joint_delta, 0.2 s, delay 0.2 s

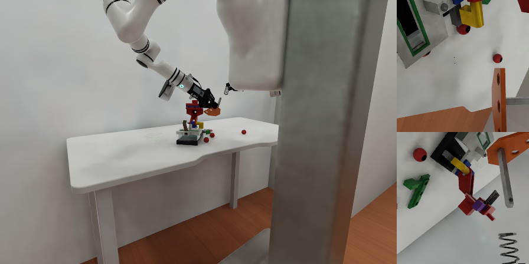R joints -23 74 -133 -119 29 -11 -130, 291 -144 248, 76 57 -31, -20 67 72, 19. L joints -35 -86 -46 -78 -121 58 156, 221 8 174, -22 -79 -57, 33 -61 72, 5. Camera -428 576 273, 78 -58 -24, -60 -80 0

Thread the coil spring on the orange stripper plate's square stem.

R485575477540451468448489 L500500500500500500500495
